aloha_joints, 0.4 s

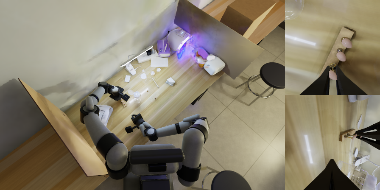R joints -36 26 -100 -112 -41 57 -1, 322 103 48, 67 49 -55, 45 32 83, 0. L joints -66 31 -89 -53 1 -27 -52, 466 197 36, -10 -21 -97, -81 58 -4, 9. Camera -39 50 1174, 42 -2 -91, -4 -100 0
[-1.157, 0.539, -1.546, -0.918, 0.011, -0.475, -0.916, 0.10, -0.622, 0.456, -1.738, -1.954, -0.712, 1.003, -0.022, 0.00]

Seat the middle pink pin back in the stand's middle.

[-1.132, 0.523, -1.537, -0.892, -0.007, -0.482, -0.902, 0.05, -0.622, 0.456, -1.738, -1.954, -0.712, 1.003, -0.022, 0.00]
